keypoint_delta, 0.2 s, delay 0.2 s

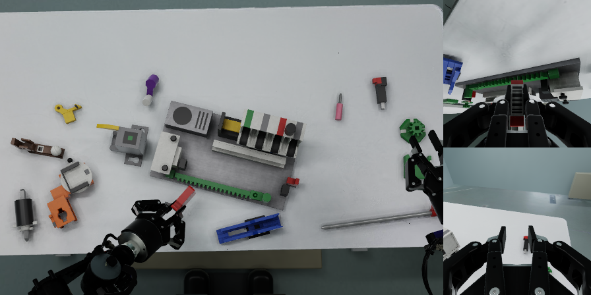R 388 1011 228, -25 26 93, 96 0 26, 36. L -96 1174 114, 46 71 53, -76 1 65, 17. Camera 1243, 0 98 21, 100 0 0

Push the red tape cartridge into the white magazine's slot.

R500500500496500499504500501 L500499501512500489486501511
